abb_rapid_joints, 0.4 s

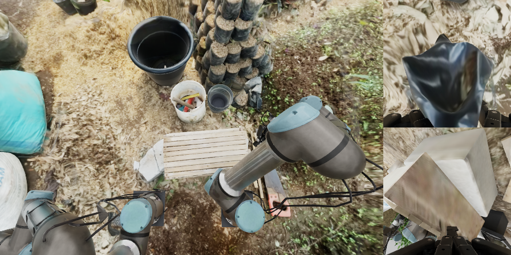R joints 44 -58 102 -63 -84 150, 314 -314 158, -58 75 -31, -57 -65 -50, 0. L joints 173 -87 130 -133 -90 -11, -78 642 143, 0 0 -100, -100 -7 0, 68. Camera 117 2 1096, 29 1 -96, 1 -100 0
T_ROB_R: MoveAbsJ [43.8,-57.5,102.3,-62.8,-84.0,150.3], vmax, fine, tool0;
T_ROB_R: g_MoveTo 0.4;
T_ROB_L: MoveAbsJ [172.7,-87.4,130.0,-132.7,-90.3,-11.0], vmax, fine, tool0;
T_ROB_L: g_MoveTo 67.9;

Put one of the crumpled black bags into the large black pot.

T_ROB_R: MoveAbsJ [43.8,-57.5,102.2,-62.6,-84.1,150.3], vmax, fine, tool0;
T_ROB_R: g_MoveTo 0.1;
T_ROB_L: MoveAbsJ [169.9,-90.5,127.8,-127.3,-90.3,-13.8], vmax, fine, tool0;
T_ROB_L: g_MoveTo 27.9;
